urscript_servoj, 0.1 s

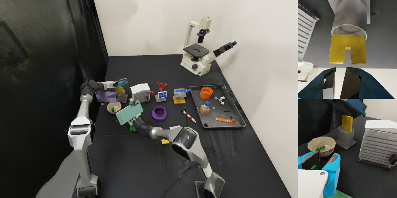R joints 53 123 -75 39 -28 106, 470 181 61, 74 54 -40, 58 -81 -1, 41. L joints 8 128 -121 -32 54 -10, 632 236 143, 67 -32 -67, 34 94 -10, 63. Camera -112 -6 858, 66 1 -75, 1 -100 -1
servoj([0.9312, 2.1418, -1.3149, 0.6784, -0.4931, 1.8561]) # right
rq_move(186) # right
servoj([0.1376, 2.2310, -2.1174, -0.5631, 0.9503, -0.1707]) # left
rq_move(148) # left

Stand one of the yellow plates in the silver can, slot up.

rq_move(187) # right
servoj([0.1070, 2.2020, -2.0626, -0.5052, 0.8969, -0.1692]) # left
rq_move(166) # left
